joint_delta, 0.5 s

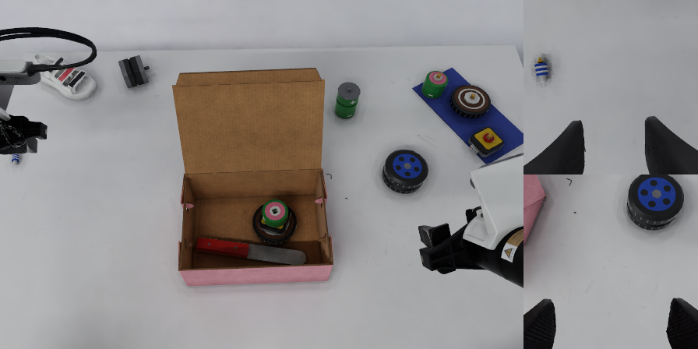R joints 19 54 -36 0 38 -1, 233 -218 167, 57 18 -80, 31 -95 1, 59. L joints 16 101 -74 -10 50 18, 392 387 115, 33 0 -94, 3 -100 1, 32. Camera 5 1 706, 49 2 -87, 1 -100 -2

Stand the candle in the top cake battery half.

R500500500500500500501 L543601400521534474499
